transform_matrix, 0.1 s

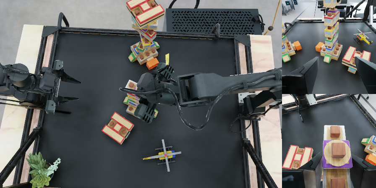R -6 1 256, 28 65 -71, 92 -38 1, 31. L -1 234 201, -1 -94 -33, -100 1 1, 56. Camera -223 -13 959, 28 2 -96, 5 -100 0
right matrix: 0.267 0.923 0.276 -0.006 0.657 -0.384 0.649 0.001 0.705 0.008 -0.709 0.256; gripper: 0.031
left matrix: 0.002 -1.000 -0.011 -0.001 -0.333 0.010 -0.943 0.234 0.943 0.005 -0.333 0.201; gripper: 0.056

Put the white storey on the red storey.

right matrix: 0.270 0.922 0.278 -0.006 0.651 -0.387 0.653 0.001 0.710 0.005 -0.704 0.253; gripper: 0.000
left matrix: 0.002 -1.000 -0.011 -0.001 -0.334 0.010 -0.942 0.234 0.943 0.005 -0.334 0.201; gripper: 0.057
